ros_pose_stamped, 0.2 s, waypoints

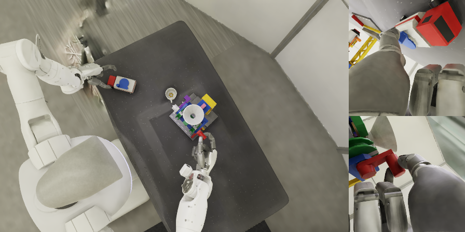R 521 -77 321, 14 92 36, -70 -17 70, 16, tips -45 -86 192, -43 -107 192, -23 -77 97, -4 -81 91, 15 -88 82. L 284 430 83, 39 -41 -83, 72 70 -1, 85, tips -56 51 200, -56 151 198, -21 75 100, -1 76 94, 18 83 84. Camera 385 -87 1322, 8 14 -99, 87 -50 0
right_pose: {position: {x: 0.5208, y: -0.0768, z: 0.3214}, orientation: {x: -0.160, y: 0.541, z: 0.747, w: 0.352}}
right_gripper: {position: 0.0155}
right_thumb: {thumb_x: -0.0453, thumb_y: -0.0857, thumb_z: 0.1922}
right_index: {index_x: -0.0427, index_y: -0.1075, index_z: 0.1923}
right_middle: {middle_x: -0.0231, middle_y: -0.0774, middle_z: 0.0967}
right_ring: {ring_x: -0.0036, ring_y: -0.0805, ring_z: 0.0908}
right_little: {little_x: 0.0155, little_y: -0.0877, little_z: 0.0820}
left_pose: {position: {x: 0.2839, y: 0.4296, z: 0.0830}, orientation: {x: 0.369, y: 0.881, z: -0.120, w: 0.270}}
left_gripper: {position: 0.0847}
left_thumb: {thumb_x: -0.0562, thumb_y: 0.0512, thumb_z: 0.1996}
left_index: {index_x: -0.0560, index_y: 0.1512, index_z: 0.1978}
left_middle: {middle_x: -0.0206, middle_y: 0.0754, middle_z: 0.1005}
left_ring: {ring_x: -0.0010, ring_y: 0.0761, ring_z: 0.0942}
left_little: {little_x: 0.0182, little_y: 0.0828, little_z: 0.0845}

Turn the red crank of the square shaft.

right_pose: {position: {x: 0.5041, y: -0.0807, z: 0.3138}, orientation: {x: -0.164, y: 0.541, z: 0.747, w: 0.350}}
right_gripper: {position: 0.0081}
right_thumb: {thumb_x: -0.0454, thumb_y: -0.0855, thumb_z: 0.1923}
right_index: {index_x: -0.0428, index_y: -0.1079, index_z: 0.1925}
left_pose: {position: {x: 0.2837, y: 0.4291, z: 0.0830}, orientation: {x: 0.369, y: 0.880, z: -0.128, w: 0.270}}
left_gripper: {position: 0.0877}
left_thumb: {thumb_x: -0.0561, thumb_y: 0.0515, thumb_z: 0.1997}
left_index: {index_x: -0.0558, index_y: 0.1508, index_z: 0.1979}
left_ring: {ring_x: -0.0010, ring_y: 0.0761, ring_z: 0.0943}
